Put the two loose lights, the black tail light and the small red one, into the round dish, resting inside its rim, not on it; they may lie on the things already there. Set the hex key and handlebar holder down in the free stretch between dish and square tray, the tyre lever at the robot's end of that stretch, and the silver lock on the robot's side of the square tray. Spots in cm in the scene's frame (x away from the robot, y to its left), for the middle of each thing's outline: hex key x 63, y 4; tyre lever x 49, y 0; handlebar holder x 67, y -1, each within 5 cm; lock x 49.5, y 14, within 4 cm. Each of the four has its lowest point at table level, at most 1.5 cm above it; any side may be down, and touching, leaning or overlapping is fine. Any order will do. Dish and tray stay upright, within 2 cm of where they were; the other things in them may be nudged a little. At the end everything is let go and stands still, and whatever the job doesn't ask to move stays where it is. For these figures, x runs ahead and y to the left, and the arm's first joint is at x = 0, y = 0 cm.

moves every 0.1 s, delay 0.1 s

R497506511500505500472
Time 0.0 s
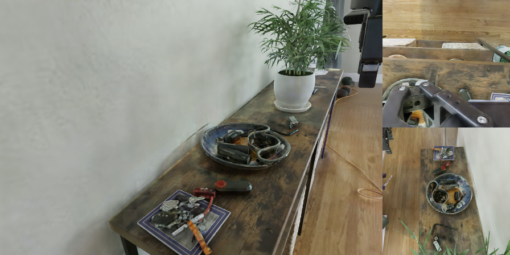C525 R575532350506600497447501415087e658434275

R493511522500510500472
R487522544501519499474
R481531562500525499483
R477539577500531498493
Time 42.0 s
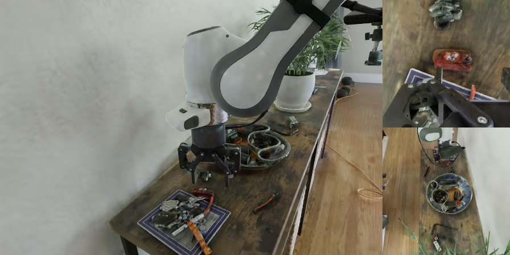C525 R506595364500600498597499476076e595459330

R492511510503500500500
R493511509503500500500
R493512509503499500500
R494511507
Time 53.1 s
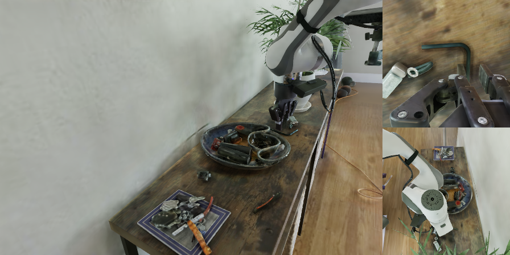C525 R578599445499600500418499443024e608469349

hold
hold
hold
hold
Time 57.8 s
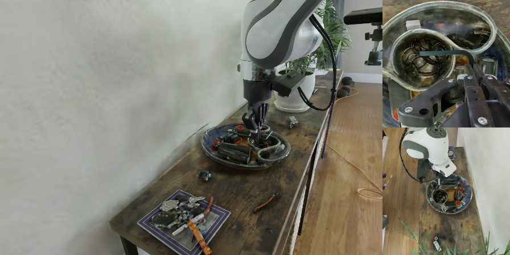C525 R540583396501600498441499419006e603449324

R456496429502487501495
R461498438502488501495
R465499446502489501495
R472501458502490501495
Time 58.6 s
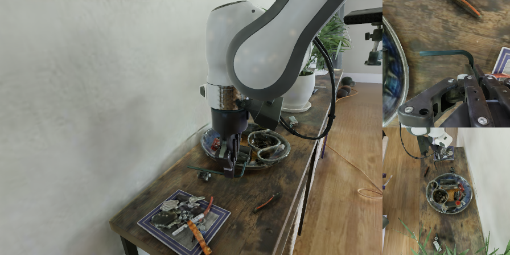C525 R517586361501600498460499408006e597448315

R494534497
R496534502
R497531504
R496525505
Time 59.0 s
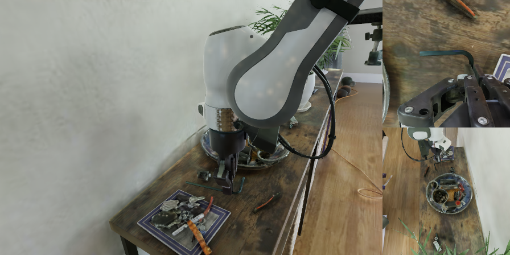C525 R517596358501600498461499408006e593452317

R495520506
R494513507
R494509508
R494504509
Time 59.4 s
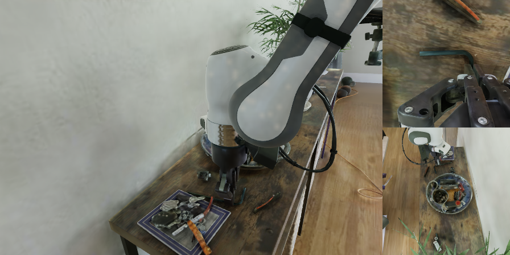C525 R517603357501600498461499408006e590455319

R494501509
R494499509
R494499508
R495500507502500501516
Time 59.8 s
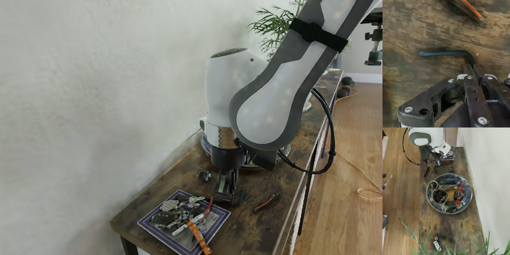C525 R516603358501600499461499408006e589456319

R497500504501500500516
R499501501500500500515
R500501500500500500506
hold
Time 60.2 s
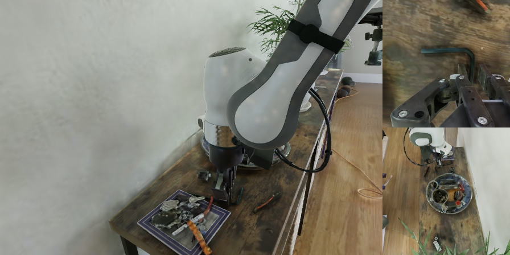C525 R515603359500600500461500408022e589457319

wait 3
R501487499
R501474499
R506457507
R513444513
R530446529498497494500
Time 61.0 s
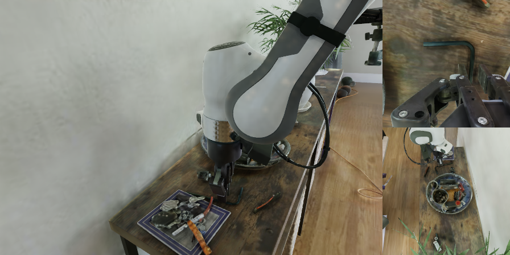C525 R514599361499600501461501408022e591455319

R544454544497494490500
R555468558497492488500
R559479567497491487500
R560486570496490487500
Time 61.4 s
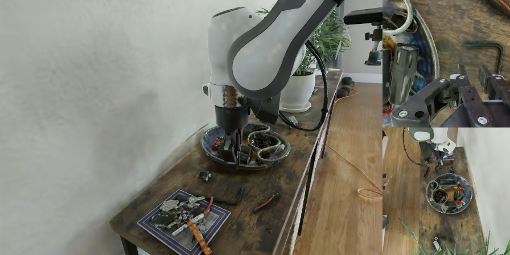C525 R525587376507600502464504407022e597450319

R557490570495490487500
R554493570495490487500
R551496571495490487500
R550499572496489487540
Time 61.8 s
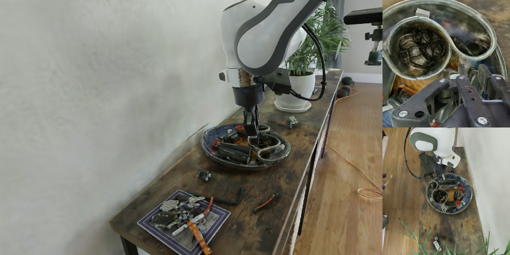C525 R543583398519598501472507404022e600452326

R549501573496490487540
R549503573496490487540
R549504574496490488540
R548505573497490488540
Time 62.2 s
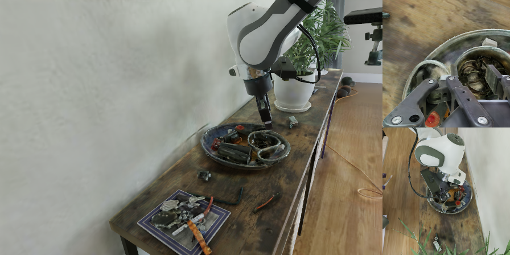C525 R560582421531595504481510402046e599459334

R548506573497491488538
R543507566497492489529
R539507561496492490521
R533508551496492490512
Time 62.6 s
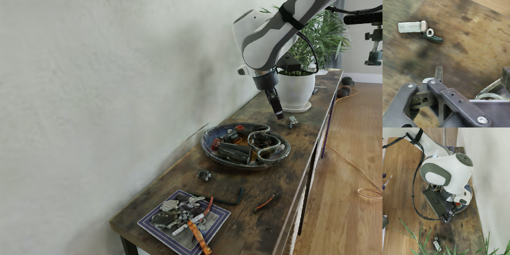C525 R575583443542591507490513401080e599469343

R529508544497492489500
R526511538497494492500
R524513533496496495500
R523516525496498498500
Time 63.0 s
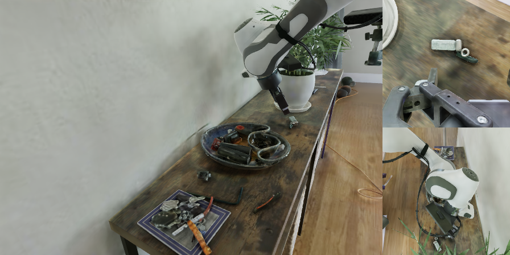C525 R584586457550586511497514401088e599479350

R522519519496499499500
R518518511496499500500
R513517506496499500500
R507511503496499501500
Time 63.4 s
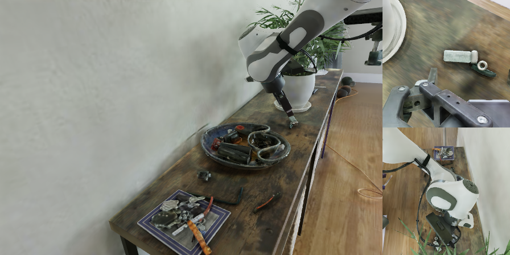C525 R590591462551585510498513401088e600486354

R503506502497499501500
R501502501497499501500
R501501500497499501500
R502501500497499501500
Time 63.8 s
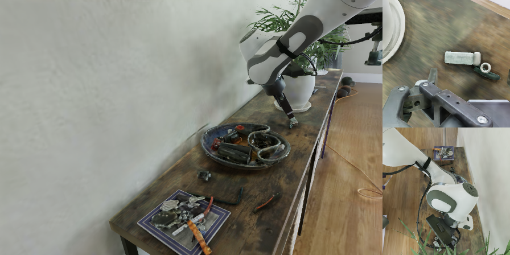C525 R591593463552585510498513401088e600488355

R502501499497499501500
R503501499497499501500
R502501498497500501500
R500501497
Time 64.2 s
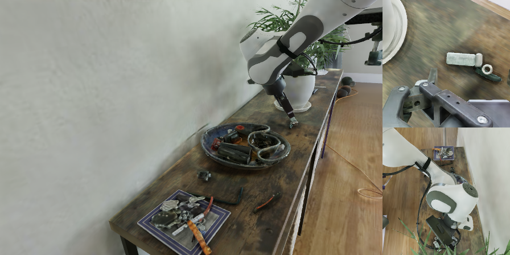C525 R592592464552585510499512401088e600488355

R498501497
R497501497
R497501498
R498501498
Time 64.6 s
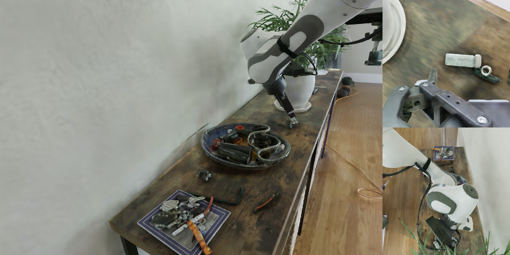C525 R592593463551585509499511401088e601489355

hold
hold
hold
hold
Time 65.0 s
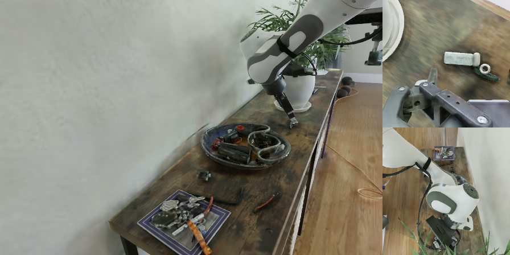C525 R591593463551586508499510401088e601489355

hold
R504506501
R507512501500499500500
R510517502
R512521503501498501500
R511521505502497501500
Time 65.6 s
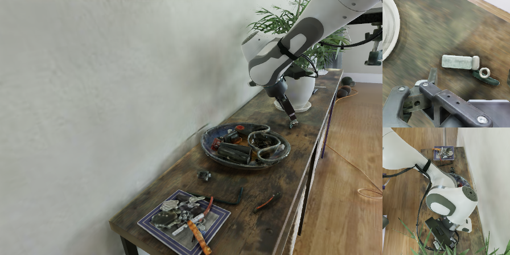C525 R593596462551586507498509400088e601490356

R510520505502497501500
R508516504502498501500
R506512503502498501500
R503507503502498501500
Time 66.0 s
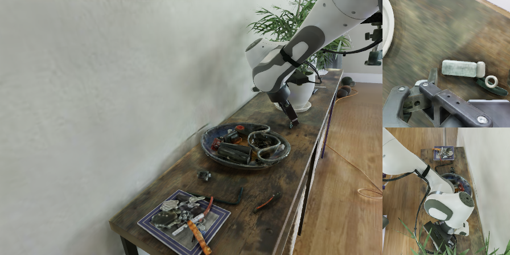C525 R596601463551586507499508400088e602492357

R501504503502498501500
R500502503502498501500
R500501503502498501500
R500502503503498501500
R500502503503498501500
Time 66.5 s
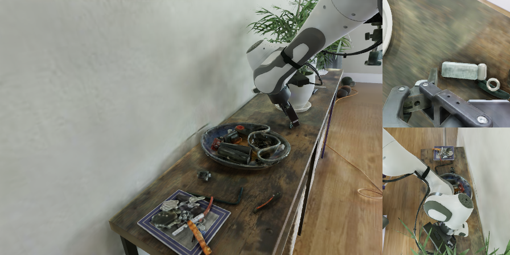C525 R597602463550586507499509400088e603493358

R502501501502498500460
R503500499501499499460
R503498499501499499460
R502496499501500499460
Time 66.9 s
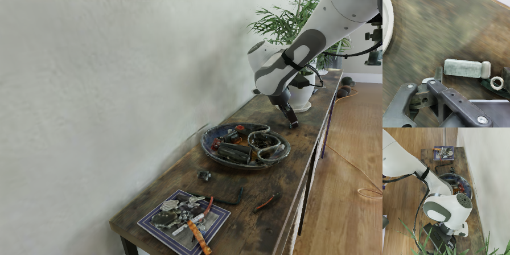C525 R597604464549587509500510400073e603493358

R502496499501500499460
R502496498500500499460
R501496499500500499460
R500496499
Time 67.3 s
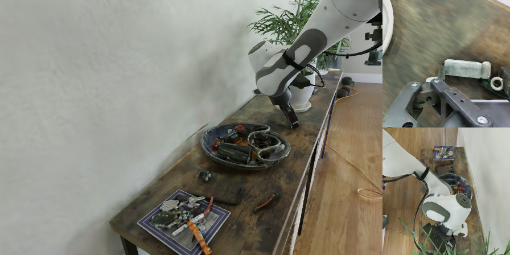C525 R597604464549587509501510401070e603492358

R499496500
R499497500
hold
hold
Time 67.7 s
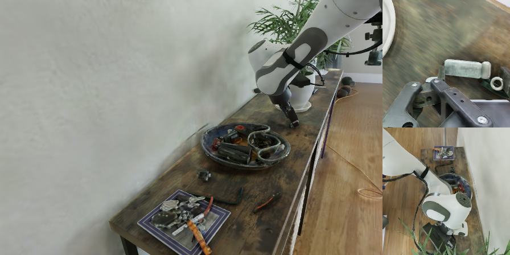C525 R597603464549586509501510401070e603492357

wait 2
R501486499
R501473499
R495458487
R488448475
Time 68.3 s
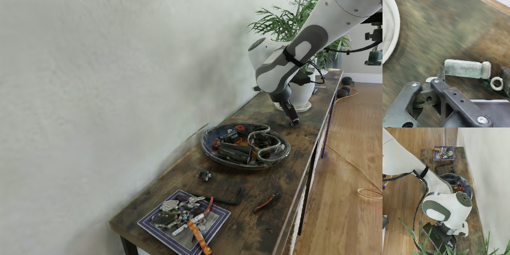C525 R597599465549586510501511401070e603489356

R476454451499502499490
R467463433499504499490
R461475416498505499490
R459482408498505499490
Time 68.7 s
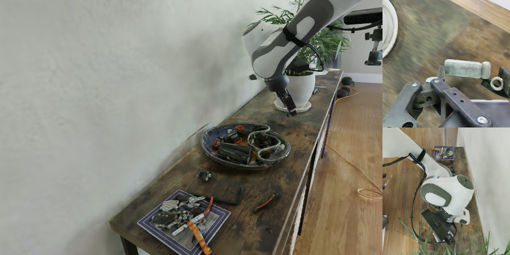C525 R589587454550586510499512401070e600477349

R459485406498505499490
R460486407499505500490
R459486408499506500490
R459487410499506501490
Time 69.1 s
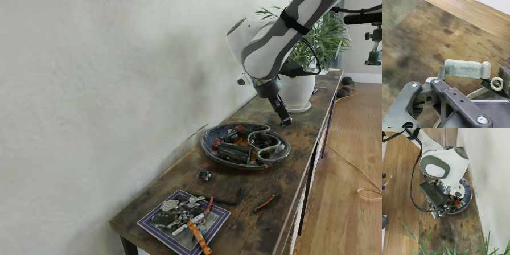C525 R574584427551586507494511401070e596464337

R458489411499506501490
R457491412499506501490
R456495412499506501490
R454498412498507502490
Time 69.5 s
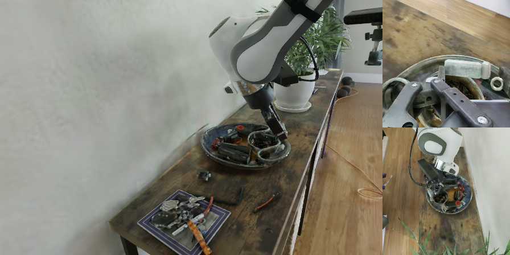C525 R561582400552585505490512401070e594456326

R453501413498507502490
R452503414498507502490
R452505416498508502490
R451507416498508502490
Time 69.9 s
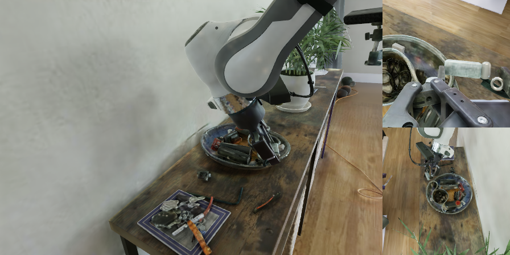C525 R547583374552585504486513402069e592453317

R454508422498508501490
R456508427497507501490
R460509439497507501490
R464511448497507500490
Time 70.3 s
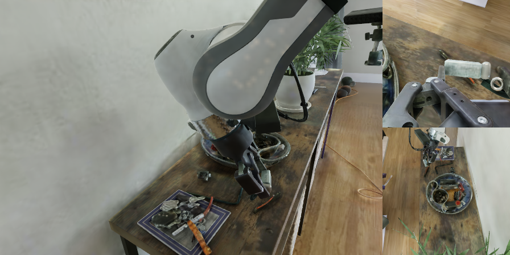C525 R535585349551586502482513403069e588453311

R467513459497507500490
R468514465496506500490
R469519470496505500490
R470523472496504500490
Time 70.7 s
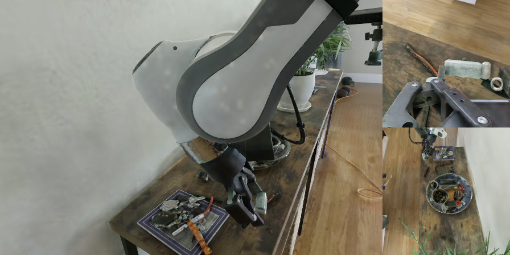C525 R529588336551586501478514403069e585455308

R474527480496504500490
R477530487497504500490
R480529493497504501490
R481528497497503502490
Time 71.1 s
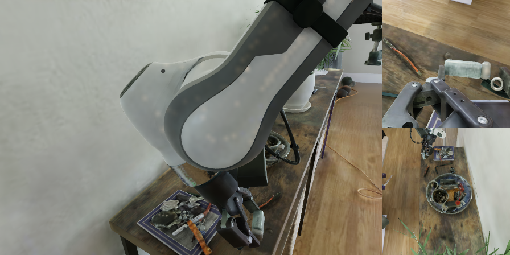C525 R527594330552585500478514403069e581459307

R481524498497503502490
R481520499497503503490
R481514499497503503490
R481510499497503503490
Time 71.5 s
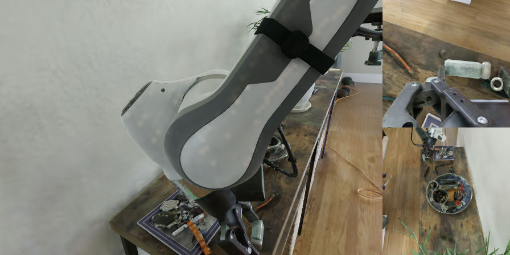C525 R526600329553585500478514403069e578462308

R482507500497503503490
R482507499497503503490
R483507499497503503516
R483507499497503502516
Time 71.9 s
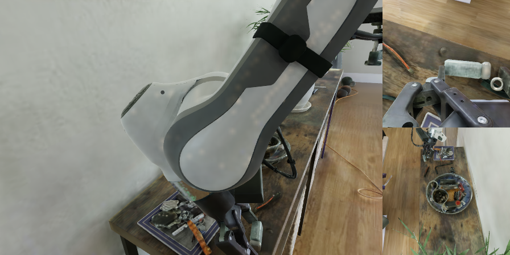C525 R526600329553585499477513404069e578463308

R485507500497502502516
R489505501498501501510
R495504501
R499502500
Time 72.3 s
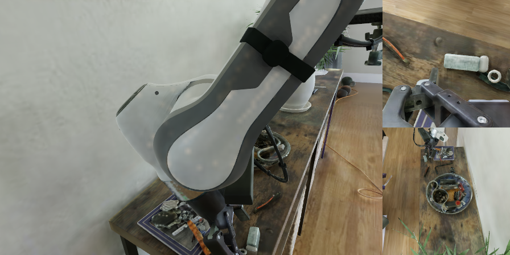C525 R522602329551586497474512404085e576465309

hold
R502498499
R502497499
R502497498
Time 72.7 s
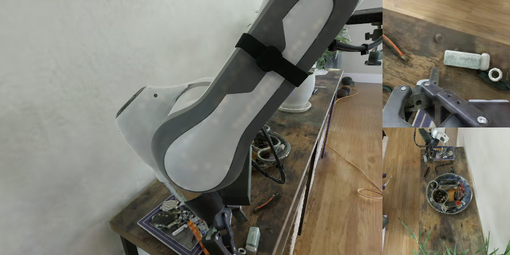C525 R521603330551586496475511404085e576466309

R502497498
R502497499
R503497499
R502497500
R502497500
R501497500
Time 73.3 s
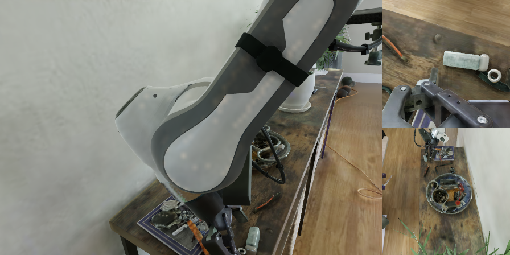C525 R521603329551586496475511404085e576466309

R501497500
R501498500
hold
hold
hold
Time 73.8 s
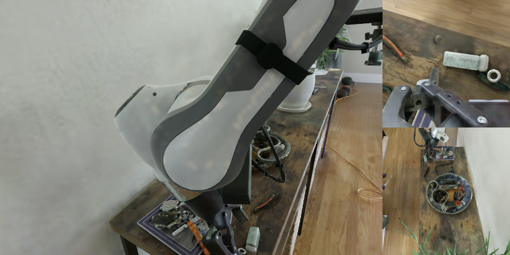C525 R521602329551586496475511404085e576466309

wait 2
R500488500
R500475500
R500459499
R500448499
R509444495500500509500
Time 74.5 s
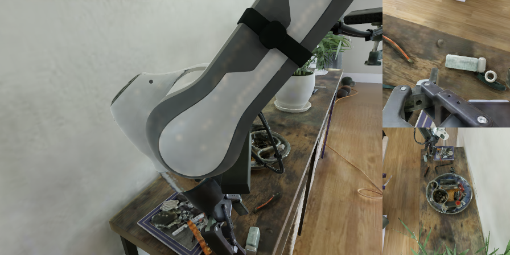C525 R521595329552586497475511404085e579462308

R518445491501500516500
R527452488501499520500
R532459487501499521500
R530470488501499518500
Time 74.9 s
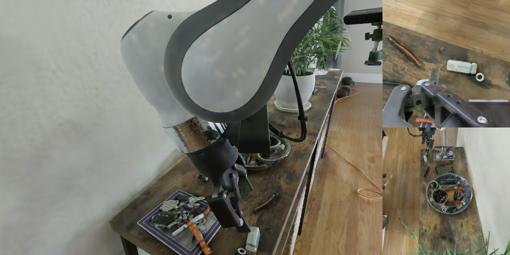C525 R523580328541591497474508404085e590450305

R525479490501499516500
R515489493501500511500
R507497496501500508500
R500501498501500505500
